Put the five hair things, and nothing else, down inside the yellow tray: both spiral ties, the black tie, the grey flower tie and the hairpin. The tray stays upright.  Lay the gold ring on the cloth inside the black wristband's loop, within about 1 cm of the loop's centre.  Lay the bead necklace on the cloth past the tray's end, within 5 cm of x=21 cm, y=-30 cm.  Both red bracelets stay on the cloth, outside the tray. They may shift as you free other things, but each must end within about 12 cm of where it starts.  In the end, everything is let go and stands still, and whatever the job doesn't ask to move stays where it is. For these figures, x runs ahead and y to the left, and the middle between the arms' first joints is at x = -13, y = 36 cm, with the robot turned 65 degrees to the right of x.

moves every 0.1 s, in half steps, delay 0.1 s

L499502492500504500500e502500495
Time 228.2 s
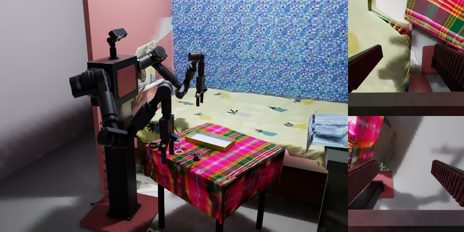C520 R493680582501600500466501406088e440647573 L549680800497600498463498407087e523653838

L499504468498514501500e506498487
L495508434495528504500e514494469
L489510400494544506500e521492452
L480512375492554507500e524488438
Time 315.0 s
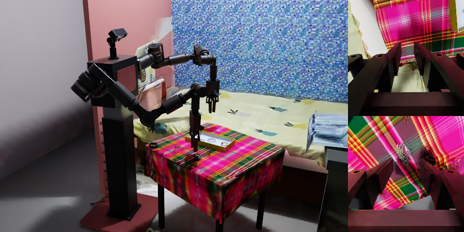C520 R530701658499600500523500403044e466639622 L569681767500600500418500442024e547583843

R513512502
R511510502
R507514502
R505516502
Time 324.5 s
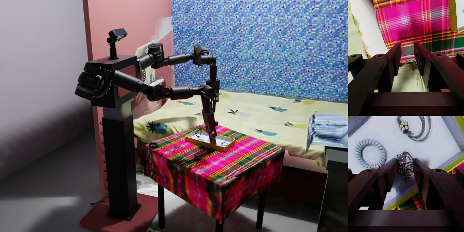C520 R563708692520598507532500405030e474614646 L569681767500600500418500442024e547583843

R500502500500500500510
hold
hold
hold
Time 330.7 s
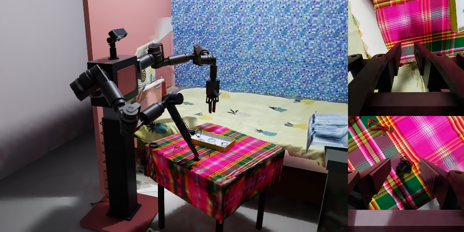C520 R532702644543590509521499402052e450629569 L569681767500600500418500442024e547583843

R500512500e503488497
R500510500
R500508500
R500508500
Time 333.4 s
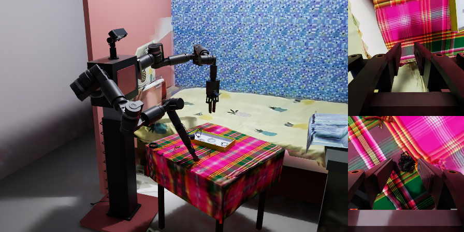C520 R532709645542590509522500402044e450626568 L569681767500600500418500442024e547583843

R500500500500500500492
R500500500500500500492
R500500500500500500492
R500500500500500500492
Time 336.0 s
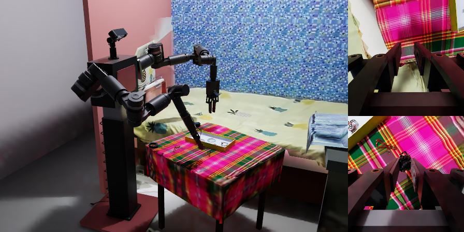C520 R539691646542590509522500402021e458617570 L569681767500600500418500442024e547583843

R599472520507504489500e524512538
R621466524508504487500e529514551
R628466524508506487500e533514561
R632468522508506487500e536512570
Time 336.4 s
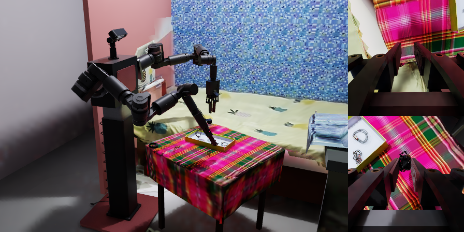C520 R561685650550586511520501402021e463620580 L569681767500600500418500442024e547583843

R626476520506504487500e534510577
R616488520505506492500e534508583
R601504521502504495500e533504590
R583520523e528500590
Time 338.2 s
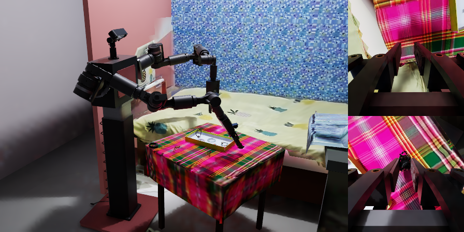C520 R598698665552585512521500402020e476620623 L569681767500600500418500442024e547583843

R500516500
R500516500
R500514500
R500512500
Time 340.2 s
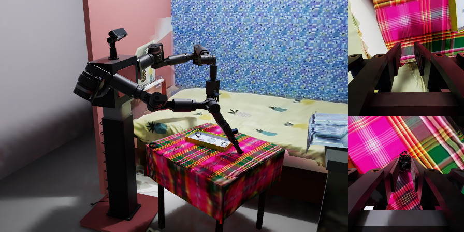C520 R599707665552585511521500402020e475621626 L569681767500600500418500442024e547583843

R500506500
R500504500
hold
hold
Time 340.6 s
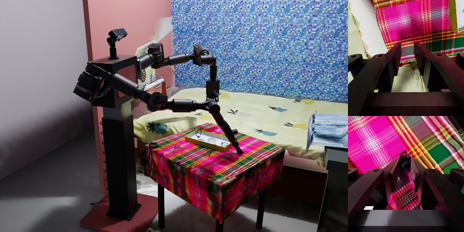C520 R599708665552585512521500402020e475621627 L569681767500600500418500442024e547583843

hold
hold
R500500500498500501529
R500500500498500501529
R500500500500500500522
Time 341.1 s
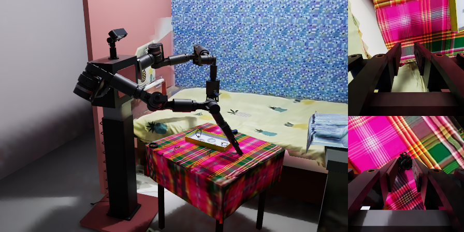C520 R598708665552585511521500402035e475621627 L569681767500600500418500442024e547583843

R500500500500500500505
hold
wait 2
R500492500
R500482500
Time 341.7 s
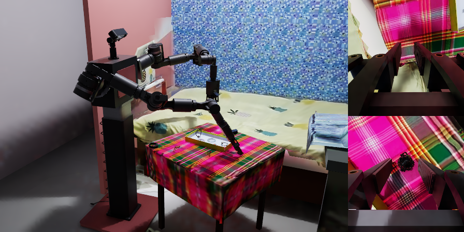C520 R598708665551585511521500402048e475621627 L569681767500600500418500442024e547583843

R500464500
R500450500
R494444496
R485444495
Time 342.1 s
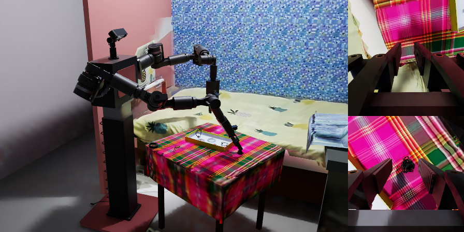C520 R598700666551585511522500402048e476620624 L569681767500600500418500442024e547583843

R479442495
R471446491
R464448490
R459448487
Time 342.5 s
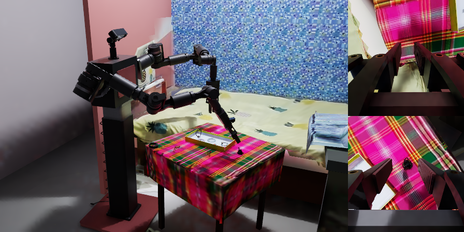C520 R593688665552585511521500402048e475621617 L569681767500600500418500442024e547583843

R475470490
R494492496
hold
hold
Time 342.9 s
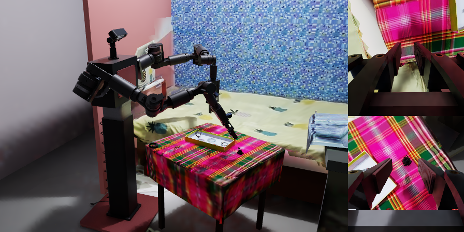C520 R589683664552585511522500402048e474622611 L569681767500600500418500442024e547583843

hold
hold
hold
hold
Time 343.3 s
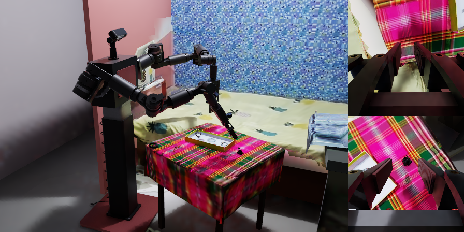C520 R589683664552585511522500402048e474622611 L569681767500600500418500442024e547583843

hold
hold
hold
hold
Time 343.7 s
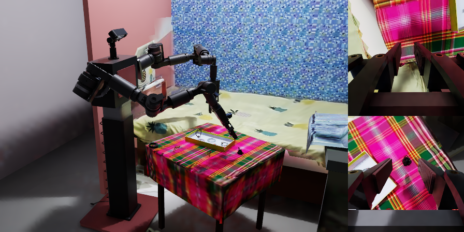C520 R589683664552585511522500402048e474622611 L569681767500600500418500442024e547583843

hold
hold
hold
hold
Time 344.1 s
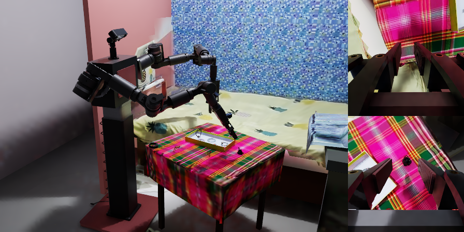C520 R589683664552585511522500402048e474622611 L569681767500600500418500442024e547583843

done
